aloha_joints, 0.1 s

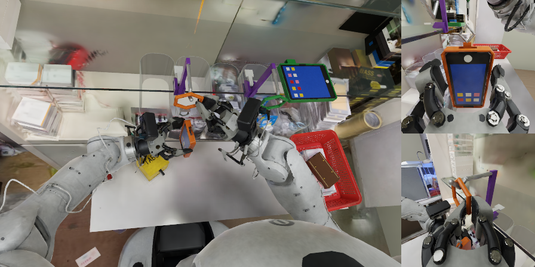R joints 102 73 -120 -113 -68 -21 10, 413 64 343, 54 82 17, 84 -55 0, 9. L joints 54 -51 -24 -68 71 -39 59, 381 71 189, 18 -96 21, -98 -18 2, 81. Camera 139 197 855, 34 -23 -91, -7 -97 22
[0.938, -0.896, -0.419, -1.184, 1.244, -0.677, 1.030, 0.67, 1.772, 1.277, -2.099, -1.973, -1.178, -0.363, 0.170, 0.07]

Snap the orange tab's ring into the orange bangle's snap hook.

[0.914, -0.912, -0.430, -1.160, 1.241, -0.687, 1.040, 0.50, 1.772, 1.277, -2.099, -1.973, -1.178, -0.363, 0.170, 0.04]
